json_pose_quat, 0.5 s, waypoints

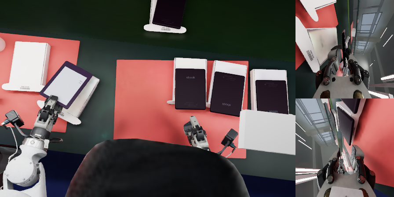R 292 -143 83, 88 30 -36, -37 -4 -93, 34. L 302 332 131, 96 -8 -28, 27 -10 96, 9. Camera 184 0 1004, 18 2 -98, 12 -99 0
{"right": {"position": [0.292, -0.143, 0.083], "rotation": [0.472, -0.651, 0.507, -0.308], "gripper": 0.034}, "left": {"position": [0.302, 0.332, 0.131], "rotation": [0.428, 0.608, 0.518, 0.422], "gripper": 0.009}}

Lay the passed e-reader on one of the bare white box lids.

{"right": {"position": [0.300, -0.144, 0.067], "rotation": [0.487, -0.641, 0.497, -0.324]}, "left": {"position": [0.302, 0.332, 0.088], "rotation": [0.426, 0.614, 0.516, 0.418], "gripper": 0.000}}
